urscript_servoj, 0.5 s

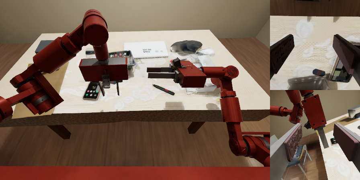R joints 139 -87 -91 -67 94 90 -44, 477 -56 221, 0 100 0, 94 0 -34, 48. L joints -155 -103 148 -77 -54 118 102, 473 112 106, -1 0 -100, -6 100 0, 59. Torso joints 579. Base. Head 0 50. Camera 112 2 549, 65 0 -76, 0 -100 0
servoj([2.4211, -1.5113, -1.5963, -1.1711, 1.6374, 1.5695, -0.7759]) # right
rq_move(126) # right
servoj([-2.7061, -1.8064, 2.5747, -1.3518, -0.9448, 2.0562, 1.7836]) # left
rq_move(95) # left
set_torso([0.579])
set_base([0.000, 0.000, 0.0000])
set_head([0.0000, 0.8719])

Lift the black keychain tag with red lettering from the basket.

rq_move(127) # right
rq_move(96) # left
set_base([0.024, 0.002, 0.0000])
set_head([-0.0001, 0.8708])
